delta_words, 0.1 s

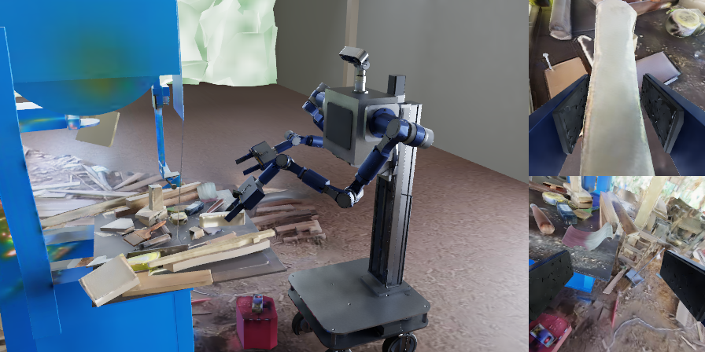R -110 745 2175, -88 36 -31, -42 -31 85, 86. L -143 773 1668, -70 71 -12, -17 0 99, 43. Camera 860, 0 34 94, 100 0 0

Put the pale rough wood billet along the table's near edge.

R right 0 tipaway 0 L right 20 down 3 away 3 tipaway 1 cw 13 close 43
